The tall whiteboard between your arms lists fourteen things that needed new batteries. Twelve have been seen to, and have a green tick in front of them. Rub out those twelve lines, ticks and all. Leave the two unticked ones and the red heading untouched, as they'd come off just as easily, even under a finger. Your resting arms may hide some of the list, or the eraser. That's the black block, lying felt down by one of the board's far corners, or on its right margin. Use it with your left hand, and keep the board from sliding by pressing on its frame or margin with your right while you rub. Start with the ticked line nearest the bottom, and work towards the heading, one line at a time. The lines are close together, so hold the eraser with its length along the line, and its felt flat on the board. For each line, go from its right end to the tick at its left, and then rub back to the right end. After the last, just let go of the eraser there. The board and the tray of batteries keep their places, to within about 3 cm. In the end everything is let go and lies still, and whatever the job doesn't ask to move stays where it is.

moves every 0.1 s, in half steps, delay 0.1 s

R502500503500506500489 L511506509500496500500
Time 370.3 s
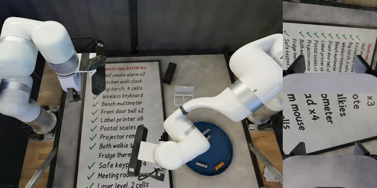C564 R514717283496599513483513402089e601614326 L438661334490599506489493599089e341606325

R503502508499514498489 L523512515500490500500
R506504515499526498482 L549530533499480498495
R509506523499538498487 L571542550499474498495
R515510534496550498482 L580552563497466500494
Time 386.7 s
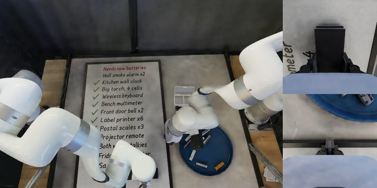C564 R527741308485599499495500600000e610609326 L498739267500600499504499400044e416617301

L474494553
L472504557
L460508534
L454502509
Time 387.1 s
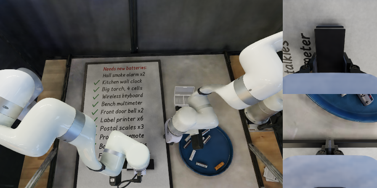C564 R527741308485599499495500600000e610609326 L494738276500600499504499400044e412613305

L430498496
L412498498
L396500497
L390500496
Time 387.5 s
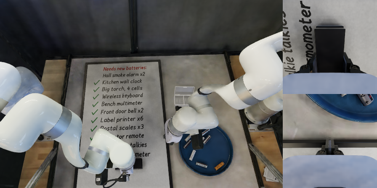C564 R527741308485599499495500600000e610609326 L479738276500600499505499400044e404608308

L386500496
L386500496
L393500496
L400500496
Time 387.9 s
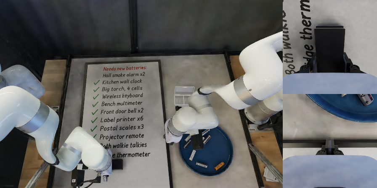C564 R527741308485599499495500600000e610609326 L456738275500600500505500400043e392602314

L424500498
L444498498
L484498499
L513500501
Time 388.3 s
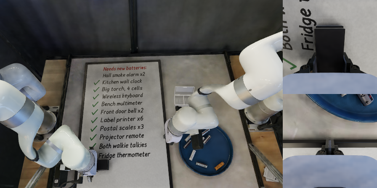C564 R527741308485599499495500600000e610609326 L443738275500600500504500400043e386600319

L544500503
L564498503
L586498502
L597498504
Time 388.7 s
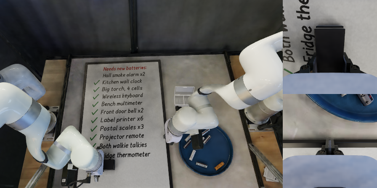C564 R527741308485599499495500600000e610609326 L452738275499600500503500400043e390602316

L607498504
L611498503
L610500504
L605500505
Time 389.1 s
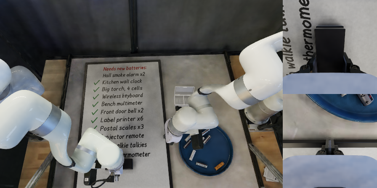C564 R527741308485599499495500600000e610609326 L473738276499600500503500400044e401606310

L591498503
L578498502
L554498500
L536498501
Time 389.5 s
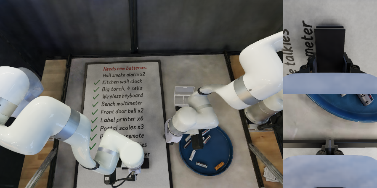C564 R527741308485599499495500600000e610609326 L490739277499600500504500400044e410611306

L518492504
L508486507
L503480528
L503478548
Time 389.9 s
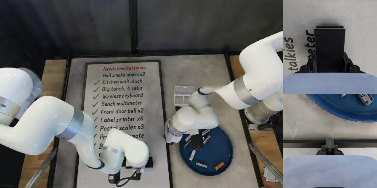C564 R527741308485599499495500600000e610609326 L493737278499600499504499400044e411612306

L502486570
L502494580
L501508573
L502518560
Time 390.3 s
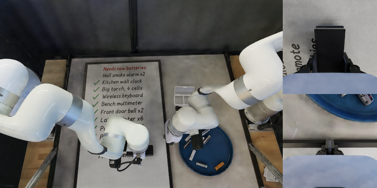C564 R527741308485599499495500600000e610609326 L494735292500600499503499400044e410610311

L499518536
L496516518
L480508503
L460504499
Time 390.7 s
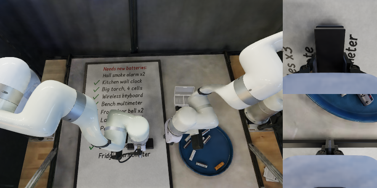C564 R527741308485599499495500600000e610609326 L493738299500600499504499400044e410610312

L430500496
L409498497
L393500496
L388500495
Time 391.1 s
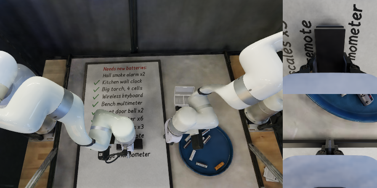C564 R527741308485599499495500600000e610609326 L479738298500600500504500400044e402605315

L382500494
L383500496
L390500496
L398500495
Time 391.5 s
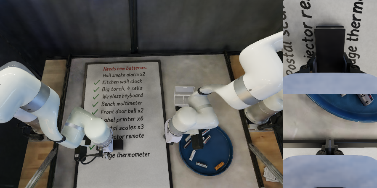C564 R527741308485599499495500600000e610609326 L456739297500600500505500400044e388600322

L422500495
L443498497
L482498499
L513500501
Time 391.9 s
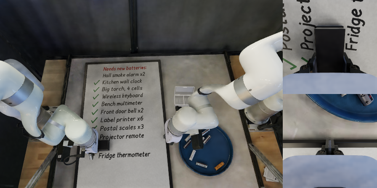C564 R527741308485599499495500600000e610609326 L442738297500600500504500400043e379599328

L546500501
L567498503
L587498504
L600500504
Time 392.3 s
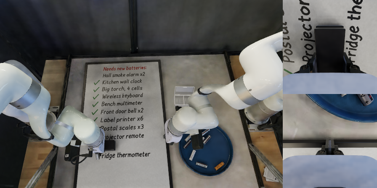C564 R527741308485599499495500600000e610609326 L451738297499600499503499400044e385600324

L611500506
L614498506
L612498505
L610498504
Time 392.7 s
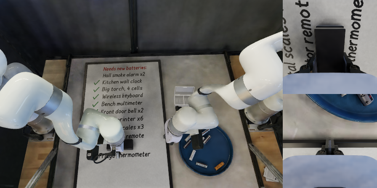C564 R527741308485599499495500600000e610609326 L473739298499600499504499400044e398604317

L594498503
L581498503
L556500502
L537498500
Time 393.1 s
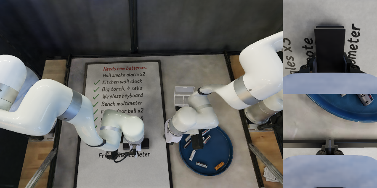C564 R527741308485599499495500600000e610609326 L491739299499600500504500400044e409609313

L516500498
L507502500
hold
hold
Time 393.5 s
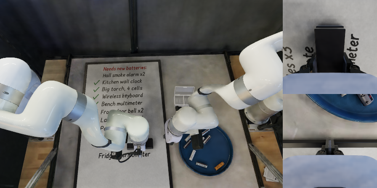C564 R527741308485599499495500600000e610609326 L494739299500600499504500400044e411610312

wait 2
L494494519
L488488538
L486494552
L485504558
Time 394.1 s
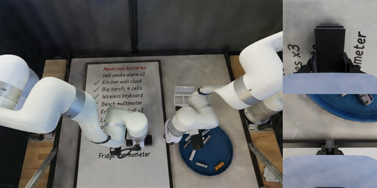C564 R527741308485599499495500600000e610609326 L493738304500600499503499400044e410609314

L470506534
L459502508
L434500494
L413500496
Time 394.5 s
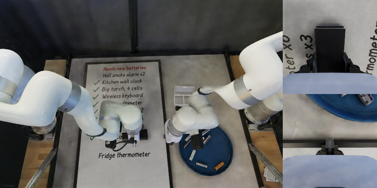C564 R527741308485599499495500600000e610609326 L486739309500600500504500400044e405607317

L398500495
L390500496
L388500495
L389500494
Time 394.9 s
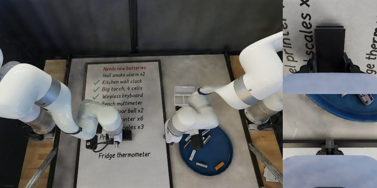C564 R527741308485599499495500600000e610609326 L466739309500600500504500400044e393601322

L396500494
L402500495
L425500495
L446500497
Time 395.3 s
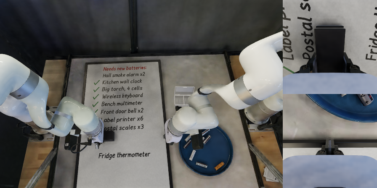C564 R527741308485599499495500600000e610609326 L445739308500600500504500400043e379599329

L484498499
L513498501
L543498501
L561500502
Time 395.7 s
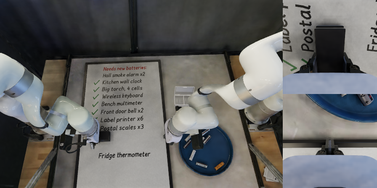C564 R527741308485599499495500600000e610609326 L443739308499600499504499400043e377599330

L582500504
L595500505
L604498503
L608498505
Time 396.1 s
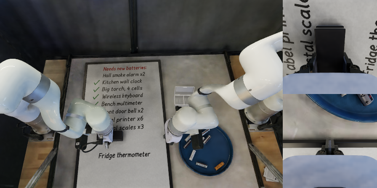C564 R527741308485599499495500600000e610609326 L460739308499600499504499400043e389601324

L608500505
L602500505
L588498502
L577498503
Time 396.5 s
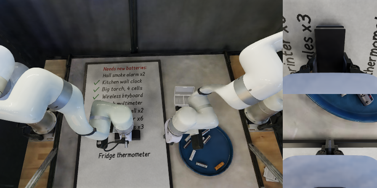C564 R527741308485599499495500600000e610609326 L481739309499600499504499400044e403605318

L554498503
L536498501
L516494518
L504490539
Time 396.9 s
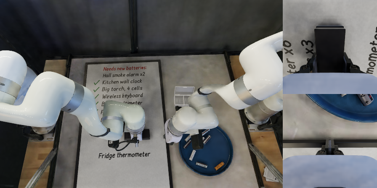C564 R527741308485599499495500600000e610609326 L490739310499600500504500400044e409608316

L499496553
L497506557
L478508534
L461504508
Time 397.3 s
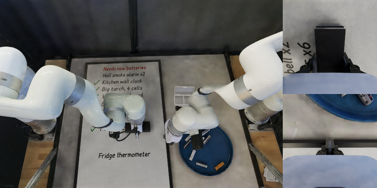C564 R527741308485599499495500600000e610609326 L490738320500600499504499400044e408607319

L434500494
L413498496
L398500495
L392500495
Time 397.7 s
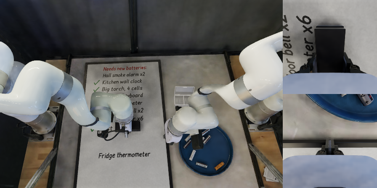C564 R527741308485599499495500600000e610609326 L476739320500600500504500400044e399604321

L388500492
L389500494
L395500495
L402500495
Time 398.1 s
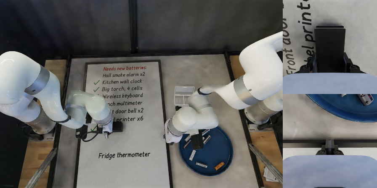C564 R527741308485599499495500600000e610609326 L454739319500600500504500400044e384599328

L426500494
L448498496
L484498499
L513500498
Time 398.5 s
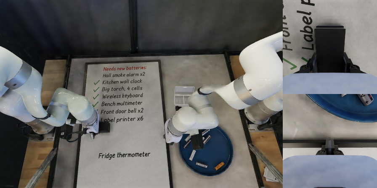C564 R527741308485599499495500600000e610609326 L441739319499600500504500400044e372599332

L543500501
L561500502
L582498504
L595498505
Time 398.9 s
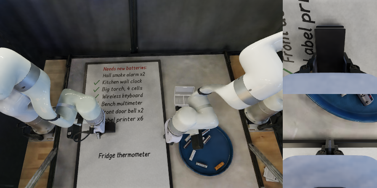C564 R527741308485599499495500600000e610609326 L450739319499600499504499400044e380599329

L605498505
L608500505
L605500505
L602500505
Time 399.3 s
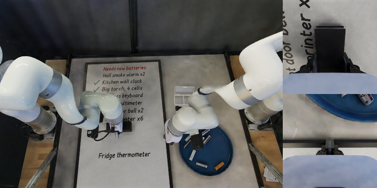C564 R527741308485599499495500600000e610609326 L471739320499600499504499400044e396602323

L590498504
L577498503
L554498503
L536498501
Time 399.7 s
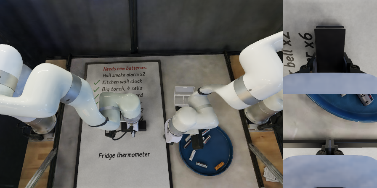C564 R527741308485599499495500600000e610609326 L487739321499600499504499400044e407607319

L517502500
L504504499
L500502500
hold
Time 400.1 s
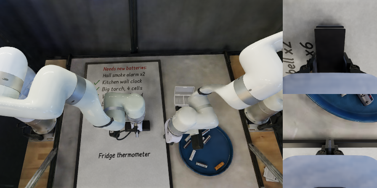C564 R527741308485599499495500600000e610609326 L491739321500600500504500400044e409608319

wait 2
L497494520
L497488540
L497494554
L497504557
